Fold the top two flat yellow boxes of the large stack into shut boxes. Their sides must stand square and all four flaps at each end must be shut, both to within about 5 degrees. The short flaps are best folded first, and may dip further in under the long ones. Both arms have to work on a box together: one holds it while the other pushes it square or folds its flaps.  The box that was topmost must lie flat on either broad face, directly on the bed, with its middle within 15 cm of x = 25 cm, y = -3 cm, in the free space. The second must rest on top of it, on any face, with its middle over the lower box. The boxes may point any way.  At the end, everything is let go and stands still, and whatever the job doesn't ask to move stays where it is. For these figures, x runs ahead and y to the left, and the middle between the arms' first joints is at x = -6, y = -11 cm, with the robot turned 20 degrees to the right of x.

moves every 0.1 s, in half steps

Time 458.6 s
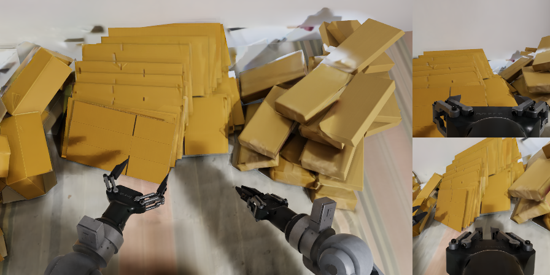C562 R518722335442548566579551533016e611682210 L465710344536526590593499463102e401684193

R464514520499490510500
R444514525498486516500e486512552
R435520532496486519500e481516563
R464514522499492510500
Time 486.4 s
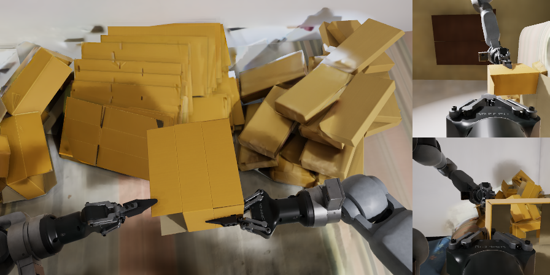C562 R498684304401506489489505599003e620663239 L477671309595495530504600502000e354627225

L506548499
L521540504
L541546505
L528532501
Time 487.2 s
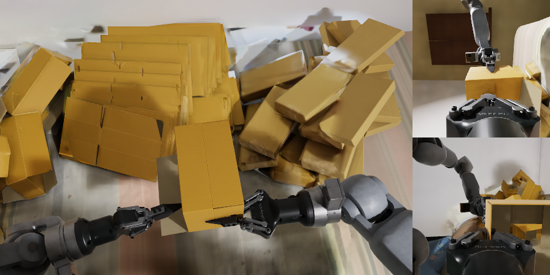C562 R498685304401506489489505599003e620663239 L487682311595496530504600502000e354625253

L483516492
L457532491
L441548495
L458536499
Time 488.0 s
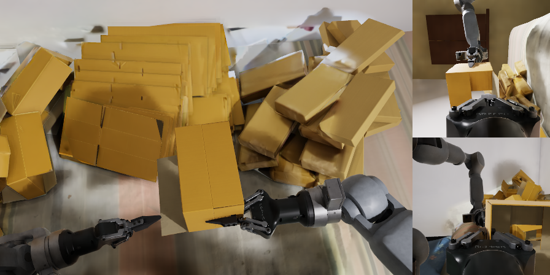C562 R498684304401506489489505599003e620663239 L475696310595495530505600502000e361620275

L471572495e551528593
L473566497
L512534503
L551504508
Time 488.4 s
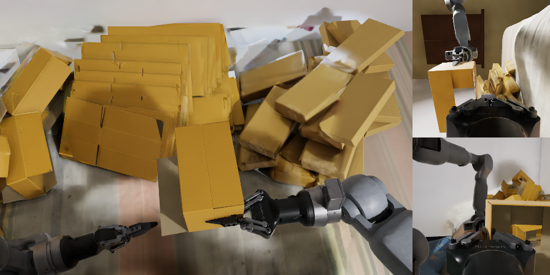C562 R498684304401506489489505599003e620663239 L472708310595496530503600502000e369625289

L545446503
L518408496e449442421
L524410499e455452425
L546424501
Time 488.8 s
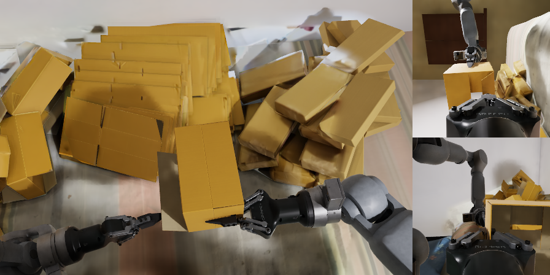C562 R498684304401506489489505599003e620663239 L480694311595497530503600502000e363618280

L542454499
L528478497
L520492498
L518494498
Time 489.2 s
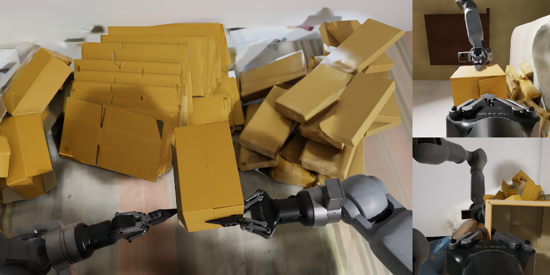C562 R498684304401505489489505599003e620663239 L485690311595496530504600502000e363616280

L516494500
L516494500
L514496498
L512496499
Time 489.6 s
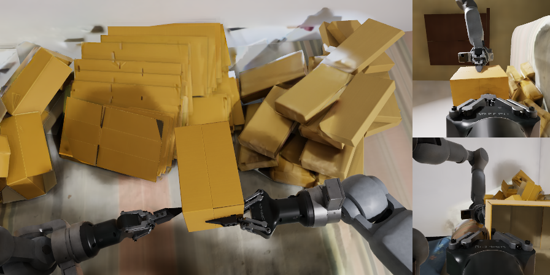C562 R498685304401506489489505599003e620663239 L487690312595496530504600502000e365617282

L508498497
L506496495
L504496496
L504494496
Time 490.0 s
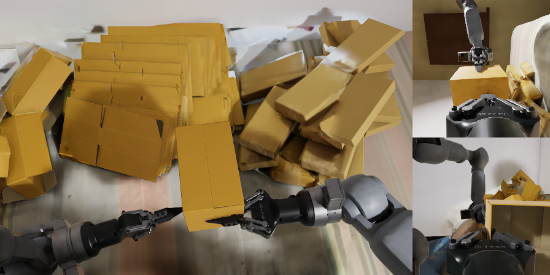C562 R498685304401506489489505599003e620663239 L487690312595496530503600502000e365617283

L506494495
L506496495
L504496496
L504496496
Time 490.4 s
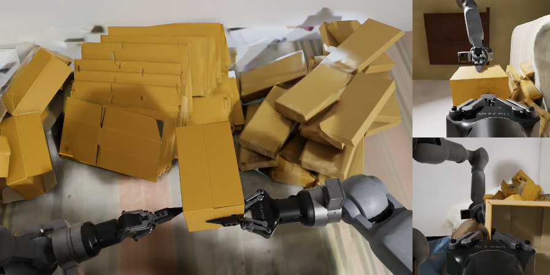C562 R498685304401506489489505599003e620663239 L488690312595496530503600502000e365617283

L504496496
L475498493
L445502490
R500500500 L425512497
L448510500
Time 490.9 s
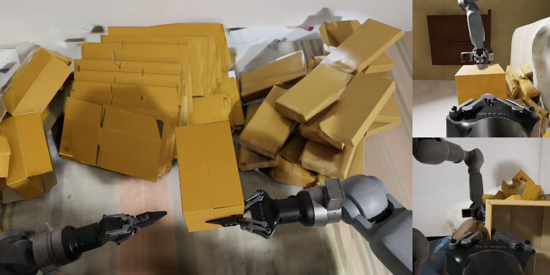C562 R498685304401506489489505599003e620663240 L478690310596495529505600502000e362613275

R495516494509492489498 L457512509500506516500
R490530487518484478498 L452510518501514528500
R488530487521480475498 L446512522504520532500
R488532485521480475498 L442518521502518532500e549412525
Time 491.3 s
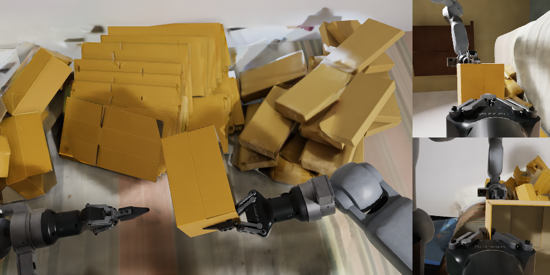C562 R496691302405522480478495597003e619661245 L468692313597513519487599502000e373594288

R488532487521480475498 L442516523502518532500e541424509
R488534485521480475498 L444516521502518532500
R490534487521480475498 L444518523502518532500
R490534487521480475498 L442520521501518530500
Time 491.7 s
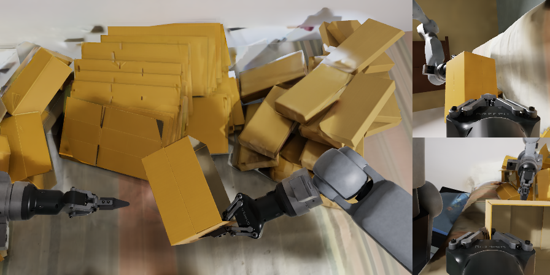C562 R494698299414543472463485592003e616658253 L457695316594534506466594506000e383580291

R491534491521480475498 L442524521504518532500e533462504
R493534489521480475498 L444526521504518532500e531466505
R495536491521480475498 L448528520501518530500
R495536491521478475498 L449532516502518532500
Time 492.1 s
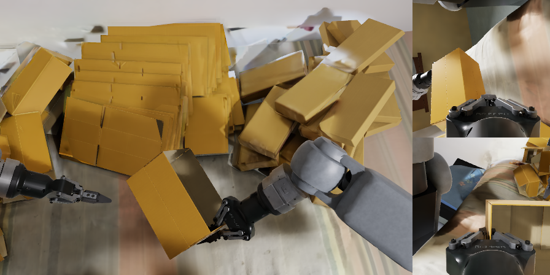C562 R493706298428563469447480582003e613654261 L447701319584554494447584513000e391574293

R495536491521480473498 L455540509502518532500
R495536491521480473498e477464549 L462546504501518530500
R495536491521478475498e475462549 L475554497501518530500
R497538494521480475498 L487556491501520530500
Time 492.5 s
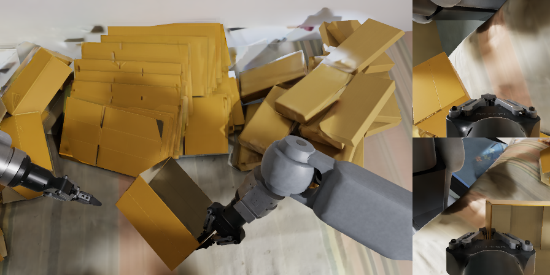C562 R492713297444578471433479572003e609649270 L440710320570570486433571521000e399571298

R497538494521480473498 L504552481501520530500
R499538492521480473498 L515550474499518530500
R497536494521480475498 L516526480498510514500e525496511
R499538494519480476498e455458549 L507506489e498502500
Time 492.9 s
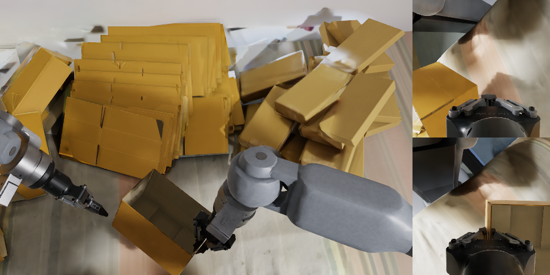C562 R492721296464591478421482558003e601645278 L442719316554582478424558530000e409570303

R499538494519478474498e450452552
R504540498523478473498
R502540496521480473498
R501538494521480473498
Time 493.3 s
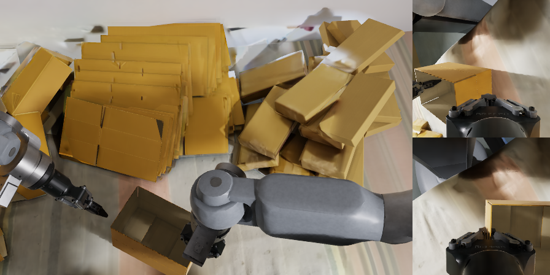C562 R491730296486599491410491542003e589638289 L442720316554581478424558529000e409570303

R500522498512488484498e457474527
R502520496507492491498e470478518
R507524507509494489498
R502524500507492489498
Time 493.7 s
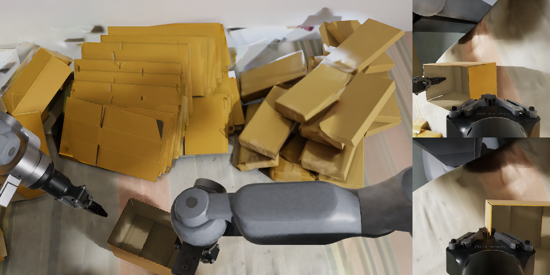C562 R491734295495600497406496535003e581635293 L442719316554581478424558530000e409570303

R502514502505496493498
R504512502
R504514504
R502516502
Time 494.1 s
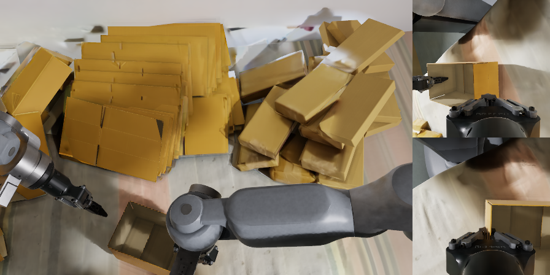C562 R491737295497600498406497534003e579635294 L442719316554581478424558530000e409570303

R500516502
R500516500
R500512502
R502508502
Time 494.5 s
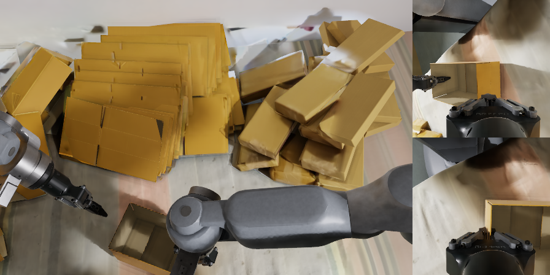C562 R491739295497600498406498534003e579636294 L442719316554581478424558530000e409570303

R502504502
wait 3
R500504502
R500508500
R500510500
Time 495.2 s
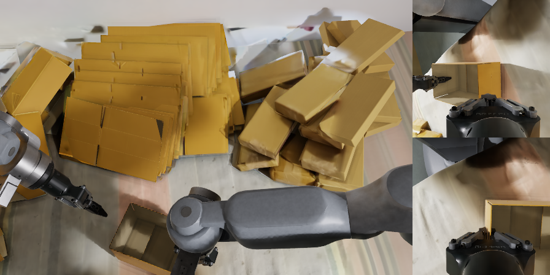C562 R492740295497600499406498534003e579637294 L442719316554581478424558530000e409570303

R500510500
R500500500
R500500500
hold
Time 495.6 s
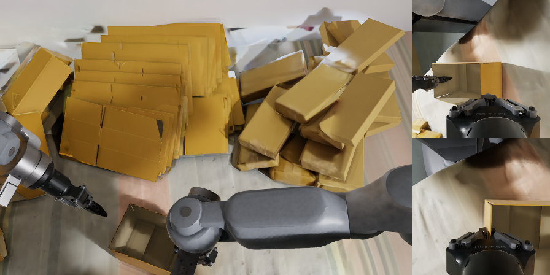C562 R491740295497600499406497534003e578637294 L442719316554581478424558530000e409570303

hold
R500500500500500500534
R500500500500500500534
R500500500500500500526
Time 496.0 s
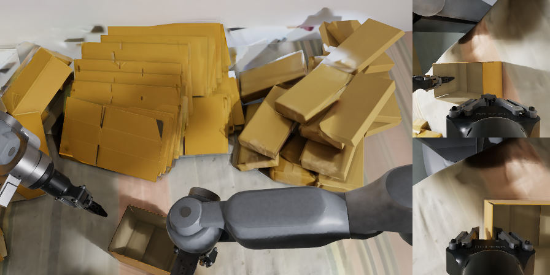C562 R491741295497600499406497534031e578637294 L442719316554581478424558530000e408570303

R500500500500500500508
hold
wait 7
R498470500 L499504494502498500500
R498440500 L498508486502496502500
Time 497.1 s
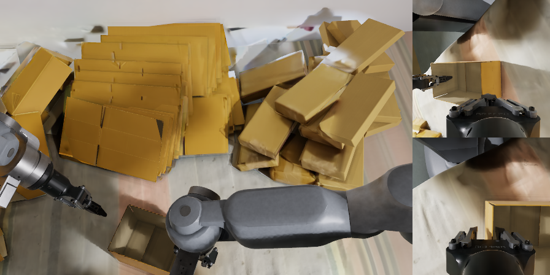C562 R491737295497600498406498534035e578635294 L441720316553582480423557530000e408571303

R495434507 L502508482
R491438509 L511532487
R485434508 L513558492
R464458516507500511500e496470504 L538542484
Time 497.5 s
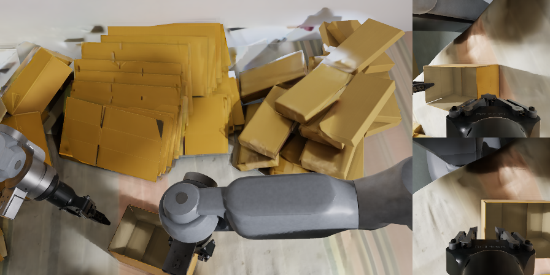C562 R488725297495600499406496535035e579630295 L443728313553582480423557529000e407575305

R446490520510500521500e504494500 L560514481
R463504512508500517500 L558500477e504498502
R467522512508500519500 L549518474e499518510
R461540515511500525500 L554536478
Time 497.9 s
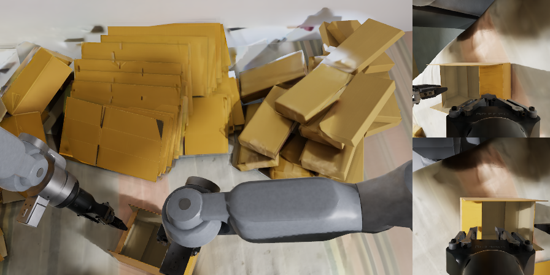C562 R478727301479598507408478533035e581632294 L453731311553583481423556529000e408578307

R480532502504500516500 L538526482
R497532494504502516500e539550471 L521528488
R496538500511502525500e559562457 L513542494
R505534487506502519500 L509532495
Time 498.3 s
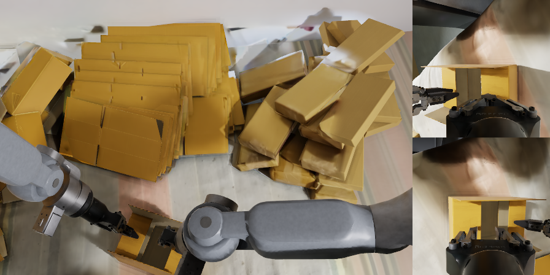C562 R476734302466593514413463532035e588641289 L458738308553582480423557529000e409583311

R509516487501500512500 L504514500
R505468487501500506464 L513462509
R510436481500500500464 L523416511
R472414465502498502477 L546402531e511420454
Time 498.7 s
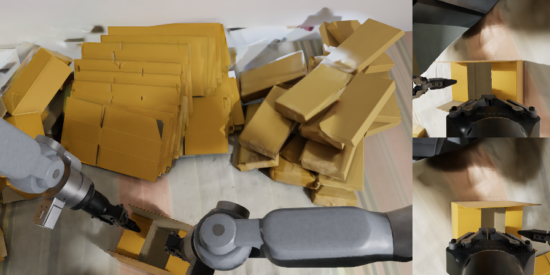C562 R477727298463592514414460532002e592640287 L461728311553582480423557529000e411577308

R444416452 L555412544e516438462
R439448439e450514524 L553448560
R453480443e457532513 L542482566
R467498443 L531498557
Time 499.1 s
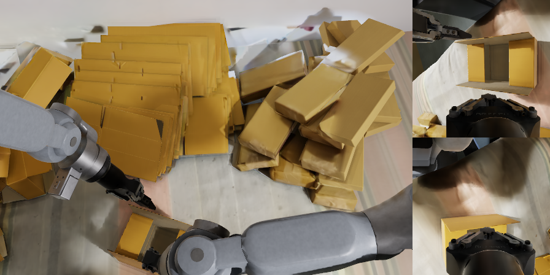C562 R467718287462592514414460532000e584642290 L470719322553582480423557529000e414571306

R483524472 L520528530
R499556494 L509558505
R517548526e522542477 L492546465
R526522549e533530474 L481516442e465506492
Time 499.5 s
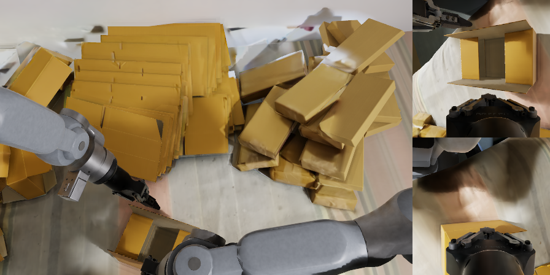C562 R467726287462592513413460530000e584647289 L470727321553582481423557529000e415577310

R518504550 L483504442e466498486
R517516542 L492516451
R514526537 L495526460
R518532536 L491530459
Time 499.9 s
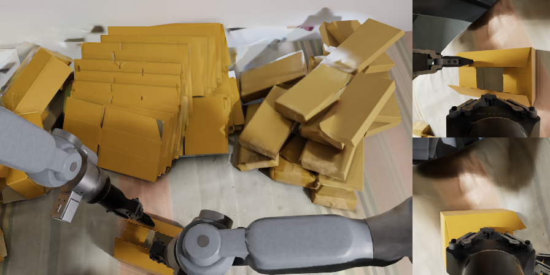C562 R470729295462591514414459530000e587649286 L468730313553582481423557529000e411579309

R513522523 L495518472
R510520513e507520487 L498518482
R507522507e507524487 L501520488
R507522505 L501518490
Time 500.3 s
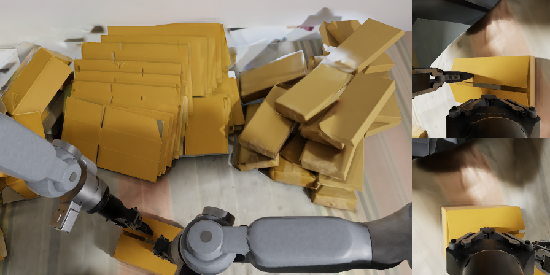C562 R471733298462591514414459531000e588652285 L467734309553582480423557529000e410582311

R505518507 L502514496
R505514506 L502512498
R506512501 L502512498
R506514501 L502512500
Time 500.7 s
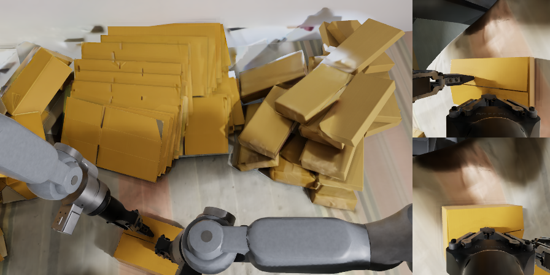C562 R471735298462591514414459531000e588653284 L467737309553582480423557529000e410584312

R508514499 L500512500
R508514499 L498510502
R506510499e505514489 L500506502
R506506499e505514491
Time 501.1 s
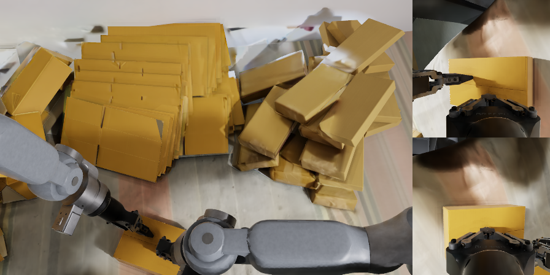C562 R472737298462591514414459531000e589655283 L466738309553582480423557529000e410585313

R504502502
R504502502
R504502502
R504502502
R504502502
R504502502
R504502502
R504502502
R517460494 L475462507500496500500
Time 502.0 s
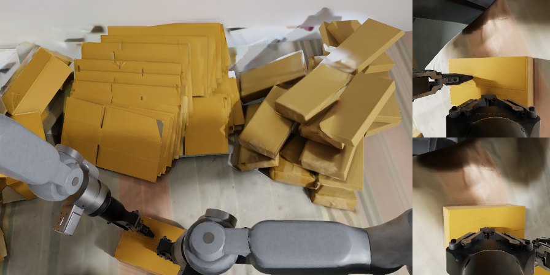C562 R473736298463592514414460531000e590655282 L466737309554582480423557528000e409584312

R533420488 L449424516
R508430515497512512500 L448438534500482498500
R484468538492524521500 L457470549498466498500
R481492546489530523500 L456486553496462498500
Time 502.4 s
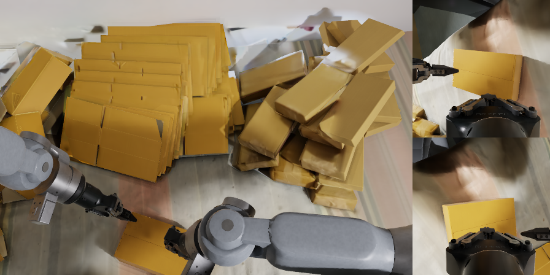C562 R475727302456589514422455543000e596654279 L456727317557581488420558514000e402576303

R481492548489530523500 L458484559500464498500e456494469
R481494548488530521500 L458484559500464500500e458494469
R479492549489530523500 L462484559498464500500
R479492549487530524500 L463486561498464498500
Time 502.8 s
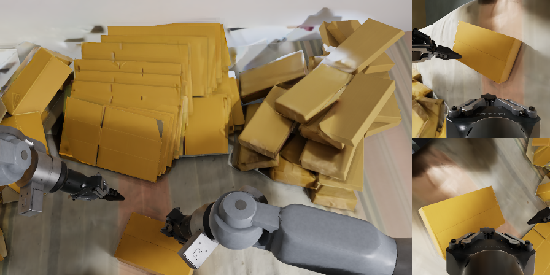C562 R471726311446582517441449563000e598661273 L448724330559581503420559492000e396575298

R484494550486532522500 L462488559500462498500
R482494552489532523500 L463488561500462500500
R481496548489530523500 L467486560498464498500
R481498548488532521500 L469488562498464498500
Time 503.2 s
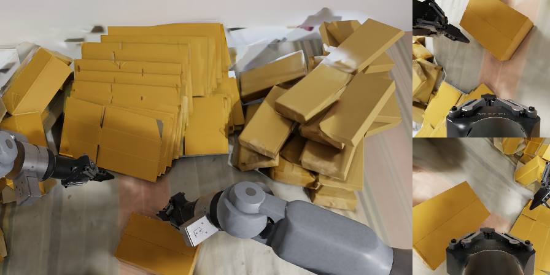C562 R469726321438575523466448578000e597669268 L441721343557580519426560469000e393574295

R480494551489532523500 L467490562498464500500
R475492547487530524500 L471490564500464498500e482502486
R479496549487530524500 L473490565500464498500e480506486
R477494549489530523500 L479490565498464498500
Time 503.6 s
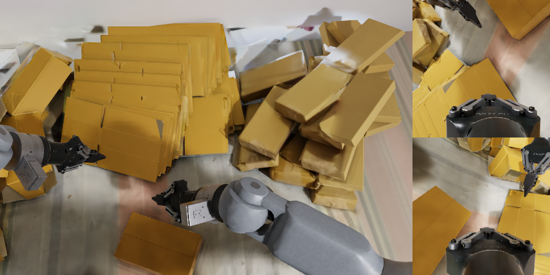C562 R465726331433567531493453588000e593678263 L435720356551580533438560449000e390575294

R479498547489530523500 L484490568500466498500
R475496547489530523500 L484494568500466498500
R477498547487530524500 L486496568498464498500
R475496547489530523500 L492498567498464500500
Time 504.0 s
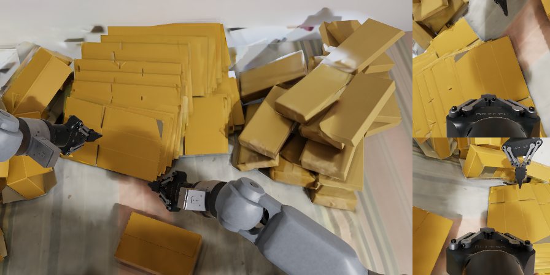C562 R461726340430559540520462590000e586686257 L431718370541580545455560434000e391576295

R479498549488532521500 L496500569500466500500e495518511
R477500547487530524500 L500502568500466498500e495524513
R477500549487530524500 L502502568498464496500
R479504549489532523500 L510504567498466498500
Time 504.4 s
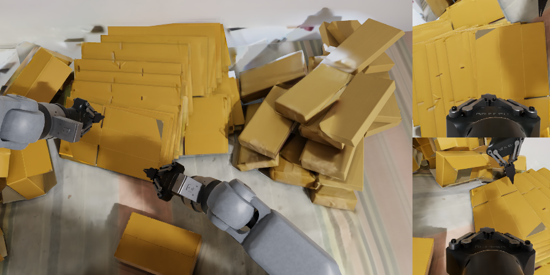C562 R458728349431554549541473587000e577694253 L430719382530580552473560424000e391579298

R479502541490528521500 L511504563500468500500
R485500526492518515500e478506503 L511504539500480500500
R487498530491518513500e483500510 L506502515500494500500
R488500536493520513500
